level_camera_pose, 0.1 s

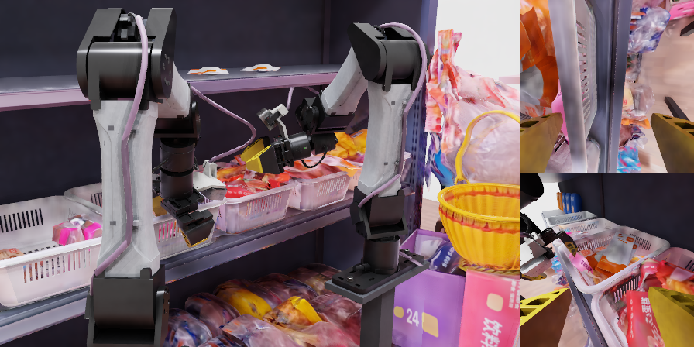R -26 242 1073, -96 23 -16, -17 2 99, 80. L -158 330 899, -10 94 32, 67 31 -67, 93. Camera 412, 0 25 97, 100 0 0
R494561518404523484483502599080 L460583475490594532567531433093

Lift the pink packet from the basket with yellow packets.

L464585474495597523568521430094
